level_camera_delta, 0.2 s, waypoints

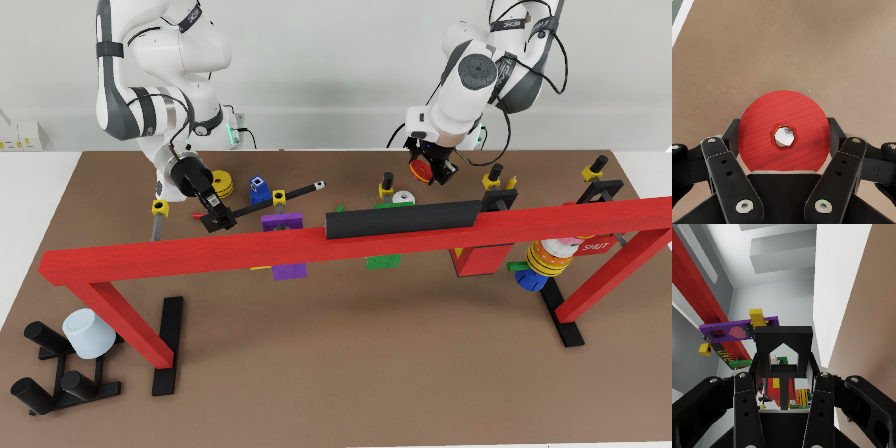R -206 652 484, 62 -5 -78, 13 99 4, 46. L 229 761 712, -7 97 21, 61 21 -77, 70. Camera 876, 1 81 58, 100 -2 0

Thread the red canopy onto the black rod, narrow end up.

R500500500500500500460 L435446460493498538459
